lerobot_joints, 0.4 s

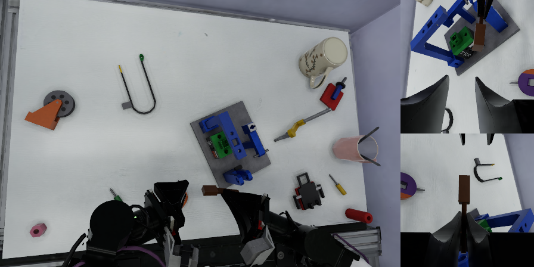R joints 54 68 30 23 -11 -46, 215 7 162, 39 88 -26, 74 -14 66, 6. L joints -17 54 38 -17 53 69, 231 114 191, 25 -91 -33, -78 1 -63, 32. Camera 297 199 700, 12 -23 -97, -2 -97 23
{"right_j1.pos": 54.2, "right_j2.pos": 67.7, "right_j3.pos": 29.5, "right_j4.pos": 22.8, "right_j5.pos": -11.4, "right_j6.pos": -46.0, "right_grip.pos": 7, "left_j1.pos": -17.2, "left_j2.pos": 53.9, "left_j3.pos": 38.0, "left_j4.pos": -17.4, "left_j5.pos": 52.9, "left_j6.pos": 68.6, "left_grip.pos": 39}

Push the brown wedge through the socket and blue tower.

{"right_j1.pos": 54.3, "right_j2.pos": 67.5, "right_j3.pos": 28.8, "right_j4.pos": 24.0, "right_j5.pos": -12.1, "right_j6.pos": -46.2, "right_grip.pos": 0, "left_j1.pos": -18.4, "left_j2.pos": 55.1, "left_j3.pos": 37.9, "left_j4.pos": -21.5, "left_j5.pos": 58.3, "left_j6.pos": 77.8, "left_grip.pos": 39}
